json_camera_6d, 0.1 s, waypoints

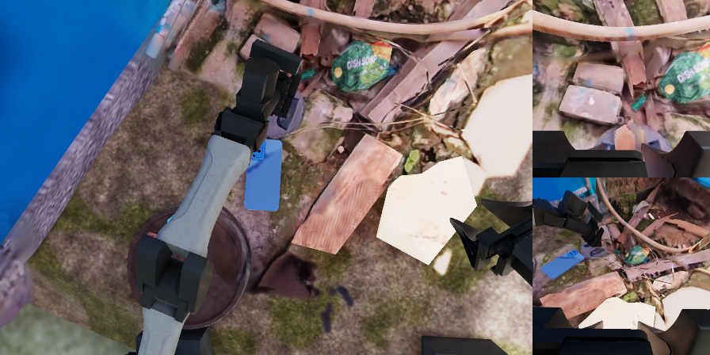R 308 57 475, -34 -64 69, 85 -53 -8, 51. L 17 -197 736, 31 -63 72, 92 40 -4, 55. Camera 760, -9 1 -100
{"right": {"position": [0.308, 0.057, 0.475], "rotation": [-0.412, -0.553, -0.724, 0.845, -0.528, -0.077], "gripper": 0.051}, "left": {"position": [0.017, -0.197, 0.736], "rotation": [0.258, -0.670, -0.696, 0.916, 0.398, -0.044], "gripper": 0.055}}

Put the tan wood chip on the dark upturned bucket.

{"right": {"position": [0.308, 0.057, 0.476], "rotation": [-0.410, -0.553, -0.725, 0.849, -0.521, -0.083], "gripper": 0.051}, "left": {"position": [0.019, -0.197, 0.738], "rotation": [0.257, -0.677, -0.690, 0.919, 0.392, -0.042], "gripper": 0.044}}
